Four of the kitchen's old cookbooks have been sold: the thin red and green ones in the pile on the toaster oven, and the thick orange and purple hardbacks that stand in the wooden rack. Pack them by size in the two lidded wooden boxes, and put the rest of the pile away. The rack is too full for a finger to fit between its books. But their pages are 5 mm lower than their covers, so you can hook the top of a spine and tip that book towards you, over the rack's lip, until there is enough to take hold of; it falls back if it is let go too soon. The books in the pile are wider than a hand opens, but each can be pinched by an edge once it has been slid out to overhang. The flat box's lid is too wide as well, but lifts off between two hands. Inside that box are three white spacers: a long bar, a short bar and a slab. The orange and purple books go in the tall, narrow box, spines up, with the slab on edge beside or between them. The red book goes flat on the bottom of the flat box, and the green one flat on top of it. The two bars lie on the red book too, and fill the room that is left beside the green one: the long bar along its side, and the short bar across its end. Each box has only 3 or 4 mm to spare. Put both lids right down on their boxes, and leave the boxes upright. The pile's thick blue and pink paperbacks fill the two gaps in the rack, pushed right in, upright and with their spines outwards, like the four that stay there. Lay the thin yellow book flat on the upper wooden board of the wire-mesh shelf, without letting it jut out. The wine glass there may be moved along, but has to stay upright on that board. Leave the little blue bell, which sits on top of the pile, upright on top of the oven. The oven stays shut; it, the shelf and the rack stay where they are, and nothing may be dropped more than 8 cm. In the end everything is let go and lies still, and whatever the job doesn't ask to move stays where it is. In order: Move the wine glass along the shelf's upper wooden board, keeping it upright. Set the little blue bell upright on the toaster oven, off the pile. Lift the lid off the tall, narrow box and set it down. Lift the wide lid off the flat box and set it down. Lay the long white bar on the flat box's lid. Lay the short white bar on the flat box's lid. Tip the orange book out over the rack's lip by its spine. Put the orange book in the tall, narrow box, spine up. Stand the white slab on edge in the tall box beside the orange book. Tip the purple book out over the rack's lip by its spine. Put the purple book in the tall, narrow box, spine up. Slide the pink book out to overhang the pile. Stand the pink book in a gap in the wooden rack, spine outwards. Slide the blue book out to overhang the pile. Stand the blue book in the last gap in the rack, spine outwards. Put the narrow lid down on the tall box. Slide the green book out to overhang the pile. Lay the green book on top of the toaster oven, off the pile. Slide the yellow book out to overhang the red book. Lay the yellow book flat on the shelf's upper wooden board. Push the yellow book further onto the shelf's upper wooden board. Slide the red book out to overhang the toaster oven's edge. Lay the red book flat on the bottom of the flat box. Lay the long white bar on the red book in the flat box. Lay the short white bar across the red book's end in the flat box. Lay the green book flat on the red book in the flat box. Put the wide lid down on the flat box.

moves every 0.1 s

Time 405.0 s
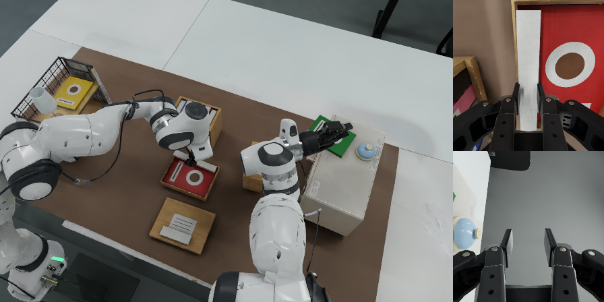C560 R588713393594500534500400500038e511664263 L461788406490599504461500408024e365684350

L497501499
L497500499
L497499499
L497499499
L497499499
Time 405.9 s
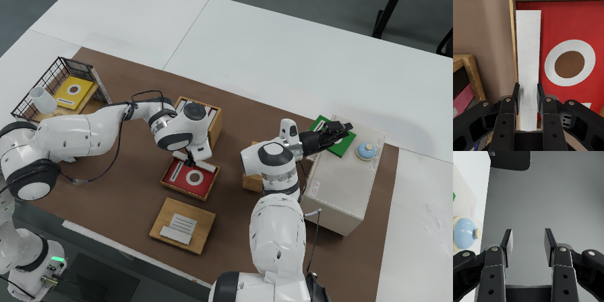C560 R588713393594500534500400500038e511664263 L460789405490599505462501408024e365684350

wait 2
L504499498
L506499497
L506499498
L508499498
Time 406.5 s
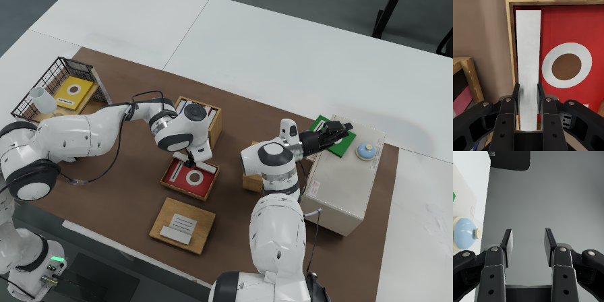C560 R588713393594500534500400500038e511664263 L460789404491599504461500408024e365684350

L510499499
L510499499
L509499501
L508499502
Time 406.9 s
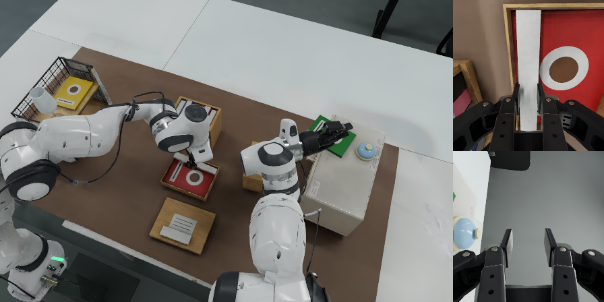C560 R588713393594500534500400500038e511664263 L461789403491599504461501408024e365684350

L507500503
L507500503
L507500503
L507500503
L506502502
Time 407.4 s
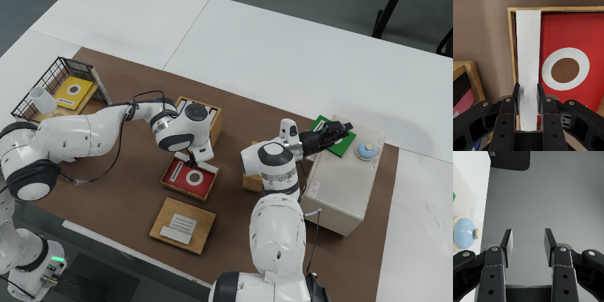C560 R588713393594500534500400500038e511664263 L462788404491600505461501408024e365684350

L504503501
L503503500
L502502500
hold
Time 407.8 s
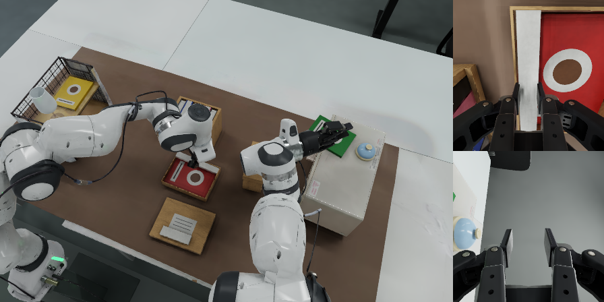C560 R588713393594500534500400500038e511664263 L463789404490599504461500408024e366685350

hold
hold
hold
hold
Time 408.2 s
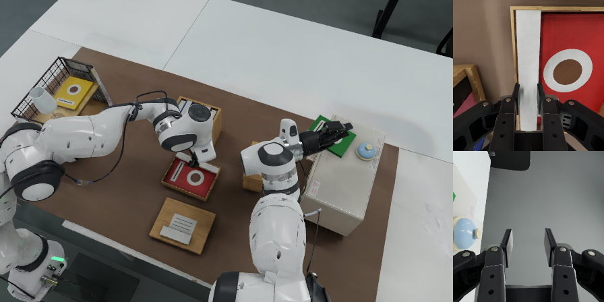C560 R588713393594500534500400500038e511664263 L463789404490599505461501408024e367685350

L499499500500499500514
L499499500500500500512
L499499499500500500512
L499499499500500500506
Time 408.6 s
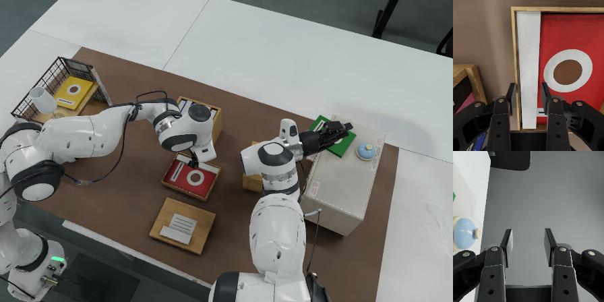C560 R588713393594500534500400500038e511664263 L463789404490599505462501408036e366685350

hold
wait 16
L499488499
L499475499
L497470488
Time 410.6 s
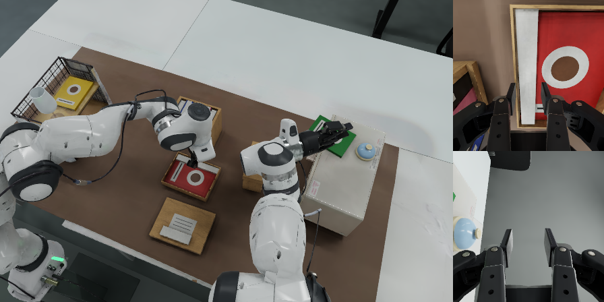C560 R588713393594500534500400500038e511664263 L462786404490599505462501408036e365684349

L496469478499500499500
L495480464498499498509
L492492454498499497509
L489501448497499497508
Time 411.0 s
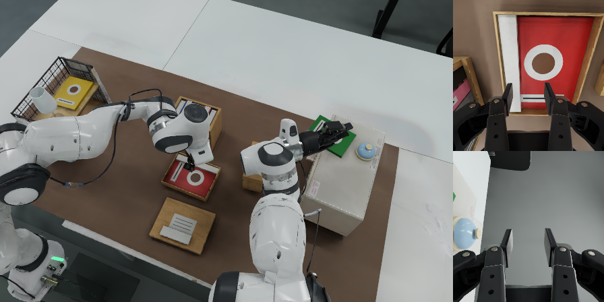C560 R588713393594500534500400500038e511664263 L461779395490599505462501407044e361679345

L489505447497499496505
L490506448498499496505
L490505449498499495505
L494503463498499496500
